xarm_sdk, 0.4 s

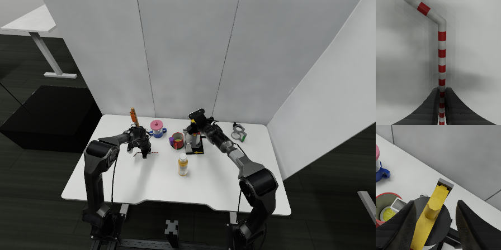R 469 -61 253, 74 35 -57, 54 -82 20, 38. L 387 207 35, 9 -8 -99, 99 14 8, 5. Camera -116 -43 938, 63 3 -77, 8 -100 3
right.set_servo_cartesian([469.3, -61.4, 252.8, 160.2, -52.8, 49.5])
right.set_gripper_position(321)
left.set_servo_cartesian([386.6, 207.3, 35.4, 175.5, 5.3, 97.8])
left.set_gripper_position(43)

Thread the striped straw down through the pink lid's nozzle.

right.set_servo_cartesian([475.7, 12.4, 265.3, 177.4, -59.6, 37.1])
right.set_gripper_position(324)
left.set_servo_cartesian([429.7, 206.2, 119.0, 150.5, -10.5, 66.2])
left.set_gripper_position(0)
